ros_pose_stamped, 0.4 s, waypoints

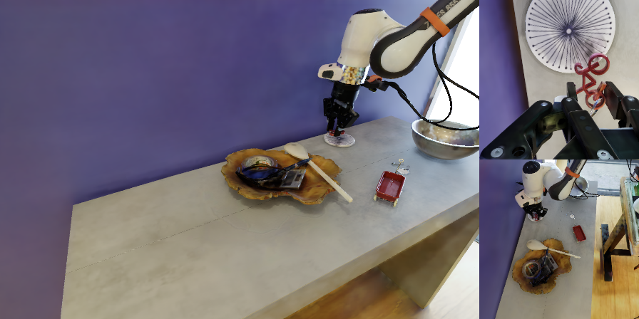R 645 118 62, 9 2 -100, -99 12 -9, 34. Camera 136 757 436, 74 -41 -54, -50 -87 -2
pose: {position: {x: 0.6448, y: 0.1176, z: 0.0621}, orientation: {x: -0.661, y: 0.749, z: -0.023, w: 0.042}}
gripper: {position: 0.0335}

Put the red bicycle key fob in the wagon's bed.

pose: {position: {x: 0.4749, y: 0.1681, z: 0.1003}, orientation: {x: -0.771, y: 0.636, z: -0.011, w: 0.014}}
gripper: {position: 0.0000}
